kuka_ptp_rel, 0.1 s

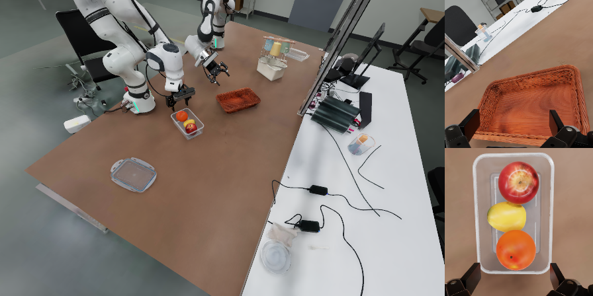R joints 1 -28 1 -174 0 145 28, 296 -525 129, 0 0 -100, -42 -91 0, 88. L joints -72 48 0 -80 80 126 -85, 416 -168 156, 86 -10 -50, -37 -80 -47, 88. Camera 852 -1168 868, -22 55 -81, 89 45 7

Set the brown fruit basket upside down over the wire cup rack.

R: GRIP(88.4)
L: PTP_REL {A1 -1.41, A2 1.07, A3 0.00, A4 0.17, A5 2.30, A6 0.93, A7 -1.70}
L: GRIP(88.3)
